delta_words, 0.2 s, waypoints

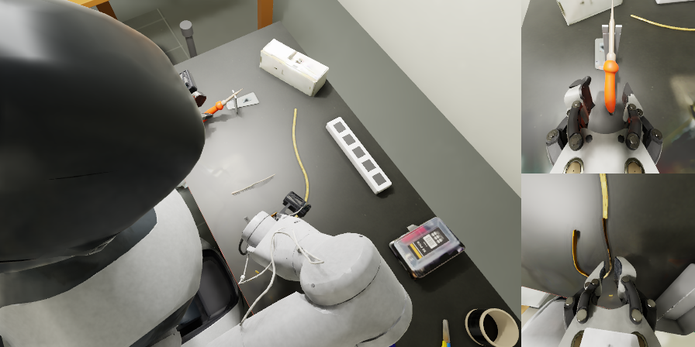R 60 938 197, 17 96 21, 78 0 -63, 15. L -178 910 618, 80 49 34, 39 0 -92, 51. Camera 970, 0 92 39, 100 0 0

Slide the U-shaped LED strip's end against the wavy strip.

R right 5 up 23 near 2 open 7 L left 9 up 29 near 9 cw 1 tipleft 1 open 1
